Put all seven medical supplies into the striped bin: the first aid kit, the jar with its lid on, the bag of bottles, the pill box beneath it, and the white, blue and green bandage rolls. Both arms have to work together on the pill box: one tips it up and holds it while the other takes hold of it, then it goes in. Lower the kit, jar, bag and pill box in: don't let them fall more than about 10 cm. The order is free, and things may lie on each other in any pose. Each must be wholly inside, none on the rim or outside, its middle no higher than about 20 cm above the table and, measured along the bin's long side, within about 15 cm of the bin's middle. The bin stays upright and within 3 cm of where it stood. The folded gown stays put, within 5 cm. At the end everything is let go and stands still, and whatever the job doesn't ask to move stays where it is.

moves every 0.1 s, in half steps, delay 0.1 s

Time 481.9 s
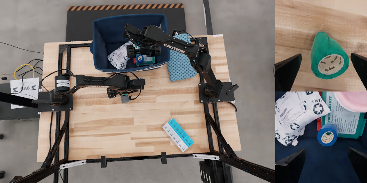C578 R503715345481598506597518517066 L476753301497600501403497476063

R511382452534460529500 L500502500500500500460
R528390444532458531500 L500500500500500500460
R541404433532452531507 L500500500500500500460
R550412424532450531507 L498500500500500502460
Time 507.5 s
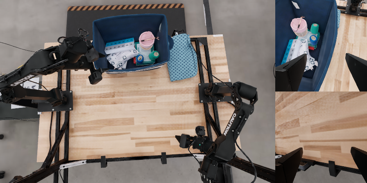C578 R555722235446582521582556492079 L464673320568569525532503405059

hold
hold
hold
hold
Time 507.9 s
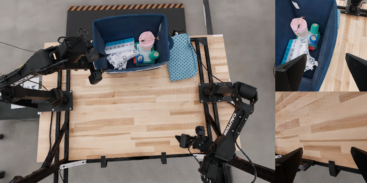C578 R555722235446582521582556492079 L464673320568569525532503405059

done
